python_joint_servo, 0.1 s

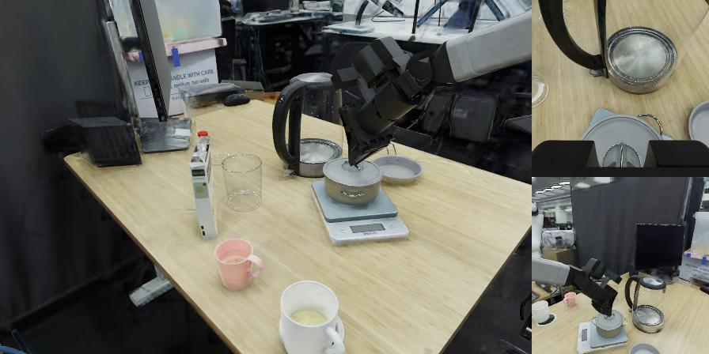R joints 1 129 103 -21 10 10, 563 -16 111, 67 -17 -73, -24 -97 1, 11. Camera 207 536 443, 66 -57 -50, -67 -74 -4
arm.servo_j([0.012, 2.249, 1.790, -0.370, 0.181, 0.178])
arm.gripper.move(0.011)

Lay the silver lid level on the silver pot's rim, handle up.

arm.servo_j([0.019, 2.181, 1.719, -0.308, 0.197, 0.173])
arm.gripper.move(0.017)
